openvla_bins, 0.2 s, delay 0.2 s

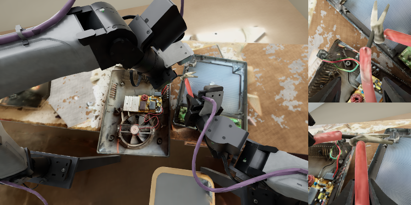R 125 -17 422, -22 -72 65, 97 -12 20, 14. L 37 -90 408, 41 3 91, 49 83 -25, 45. Camera 513, -7 -37 -93

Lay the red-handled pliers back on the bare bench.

128 127 127 129 129 129 0 128 128 128 128 128 128 128
